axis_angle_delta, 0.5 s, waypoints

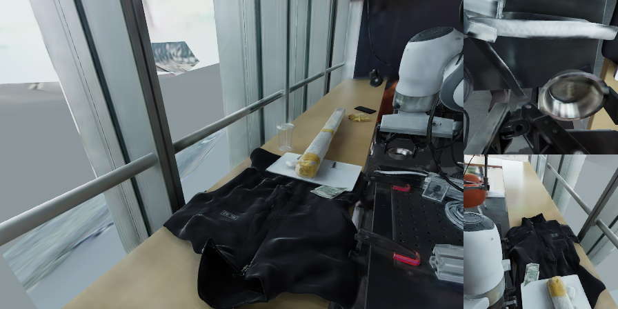R 294 -228 76, -1 -31 -95, 100 0 -1, 69. Camera 345 571 404, 54 -73 -42, -82 -56 -8

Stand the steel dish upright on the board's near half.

position: 14.0 3.8 -1.0; rotation: 0.00 -0.01 1.00 29.7; gripper: 4.5
